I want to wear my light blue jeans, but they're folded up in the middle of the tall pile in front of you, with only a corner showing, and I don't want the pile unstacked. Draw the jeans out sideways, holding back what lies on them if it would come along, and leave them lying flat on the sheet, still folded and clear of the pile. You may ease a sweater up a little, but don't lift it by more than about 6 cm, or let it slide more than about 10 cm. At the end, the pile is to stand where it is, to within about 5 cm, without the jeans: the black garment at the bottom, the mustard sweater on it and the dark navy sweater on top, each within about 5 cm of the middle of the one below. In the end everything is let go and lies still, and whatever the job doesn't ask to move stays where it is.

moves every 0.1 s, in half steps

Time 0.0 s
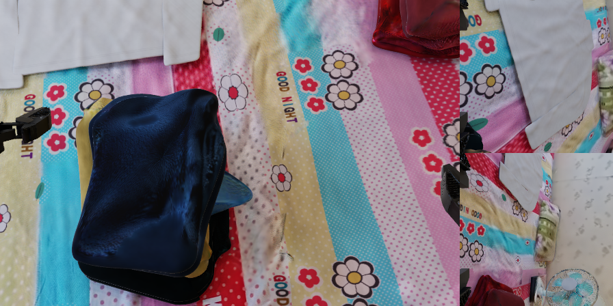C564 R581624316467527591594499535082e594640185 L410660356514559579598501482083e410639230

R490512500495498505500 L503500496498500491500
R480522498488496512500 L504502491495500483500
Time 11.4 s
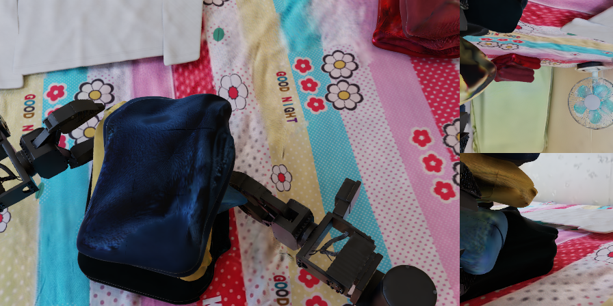C564 R502685326425521562516598487038e588650214 L450670355580509560507400505083e412628253

L513500494e499496504
L513502496498504500500
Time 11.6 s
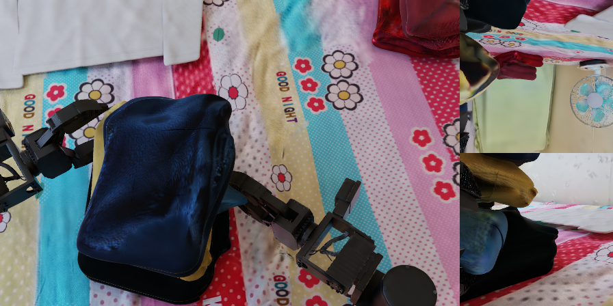C564 R502685326425521562516598487038e588650214 L451670354580508559506400505083e412628253

L511504494e501494506
L513502494500504502500
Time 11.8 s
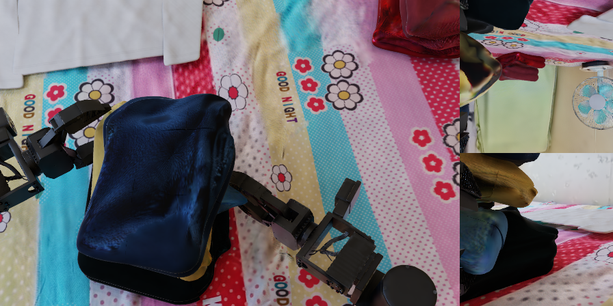C564 R502685326425521562516598487038e588650214 L452670354581509558507400505083e412627253

L511502494e503496507
L505504497
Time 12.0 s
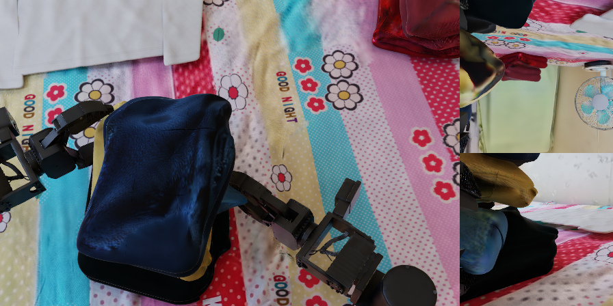C564 R502685326425521562516598487038e588650214 L454670354581509557507400505083e413628253

Le500494508
hold
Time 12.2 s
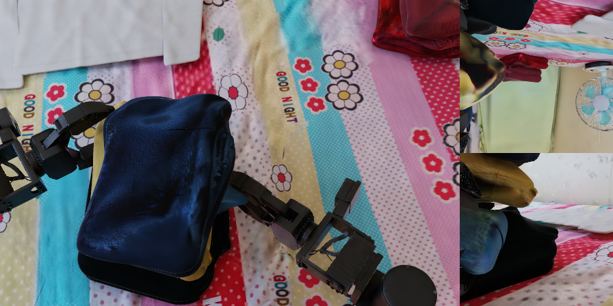C564 R502685326425521562516598487038e588650214 L454671353582509557507400505083e413628253

hold
hold
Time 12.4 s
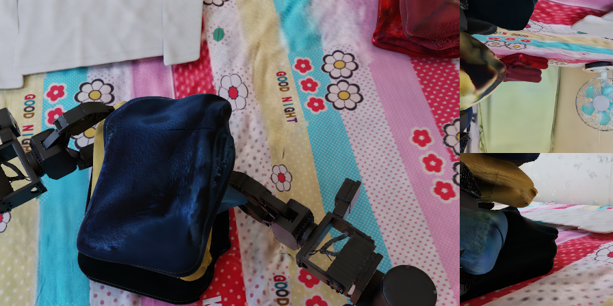C564 R502685326425521562516598487038e588650214 L454671353582509557507400505083e413628253

hold
hold
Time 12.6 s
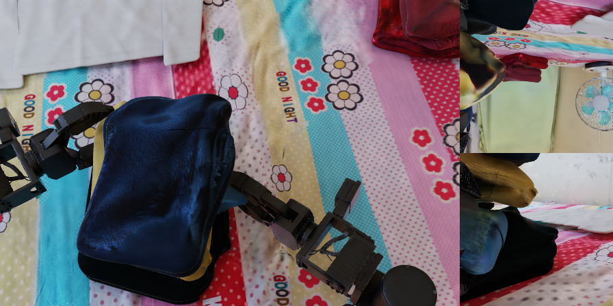C564 R502685326425521562516598487038e588650214 L454670353582509557507400505083e412628253

hold
hold
L500500500500502500460e500494508
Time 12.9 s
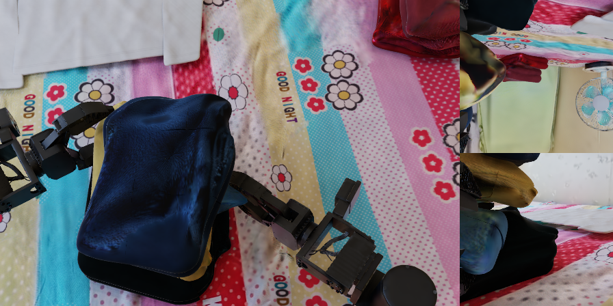C564 R502685326425521562516598487038e588650214 L454670353582509557507400505081e412628253

L500500500500502500460e500494508
L502500500500500500460
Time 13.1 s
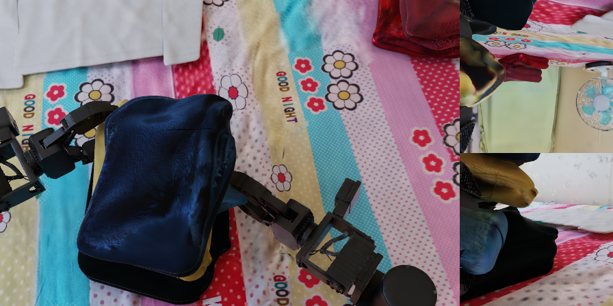C564 R502685326425521562516598487038e588650214 L453671354582509557508400505067e412627253

L502500498500500500460
L502498498500500498460
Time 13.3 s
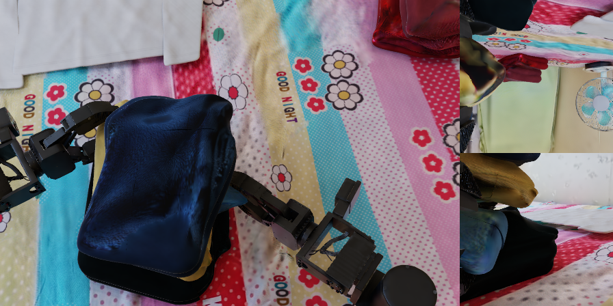C564 R502685326425521562516598487038e588650214 L454671353582509557508400505067e412627253

L502498500500502498460
hold
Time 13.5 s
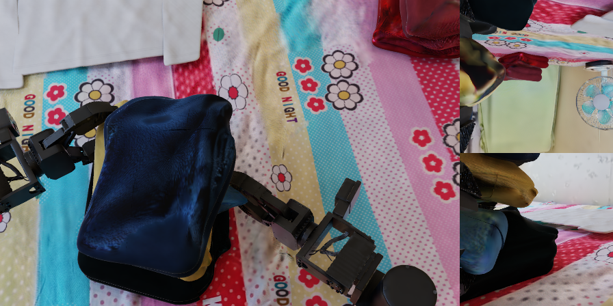C564 R502685326425521562516598487038e588650214 L453670353582508557507400505066e412627254

hold
hold
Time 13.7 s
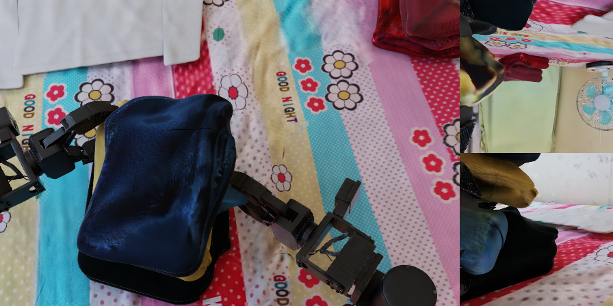C564 R502685326425521562516598487038e588650214 L454670353582509557507400505066e413627254

hold
hold
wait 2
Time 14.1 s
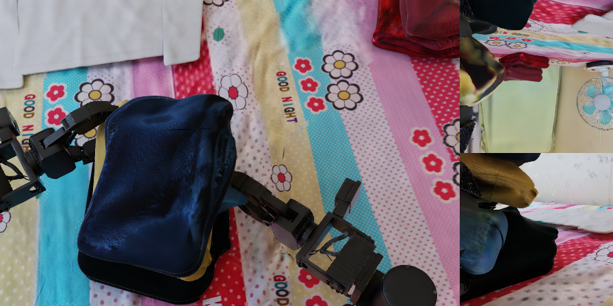C564 R502685326425521562516598487038e588650214 L454670353582509556507400505066e413626254

R514500501 L498500500
R529498499
